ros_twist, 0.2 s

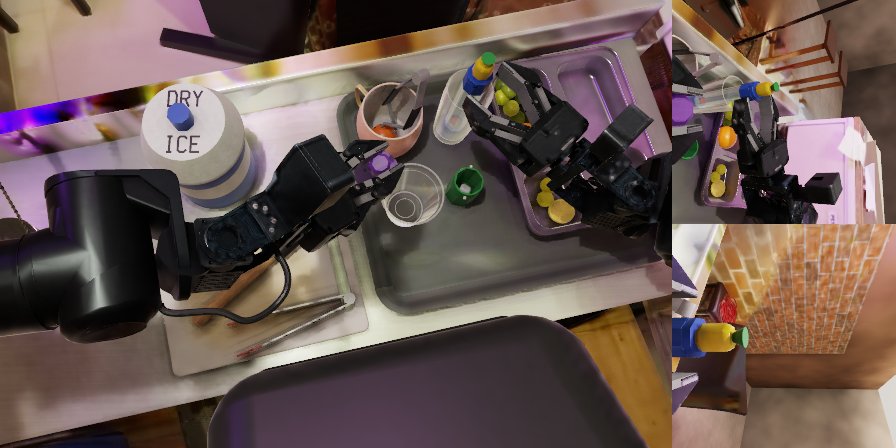R 425 -235 187, 84 54 0, 54 -84 -1, 57. L 329 -69 266, 39 -82 -42, -92 -38 -10, 22. Camera 152 15 821, 22 -4 -98, -20 -98 0

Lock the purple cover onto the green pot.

right_twist: {linear: {x: -0.019, y: -0.015, z: 0.013}, angular: {x: 0.00, y: 0.00, z: 0.00}}
right_gripper: {position: 0.058}
left_twist: {linear: {x: 0.000, y: 0.000, z: 0.000}, angular: {x: 0.00, y: 0.00, z: 0.00}}
left_gripper: {position: 0.005}
